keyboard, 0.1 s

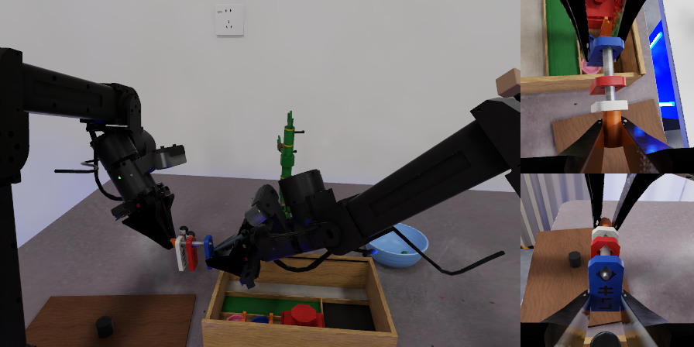R -74 344 485, -91 38 15, 16 -1 99, 24. L -150 320 496, 50 82 -29, -16 -24 -96, 13. Camera 478, 0 38 93, 100 0 0

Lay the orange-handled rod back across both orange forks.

R> a6 w1 x10 L> x13
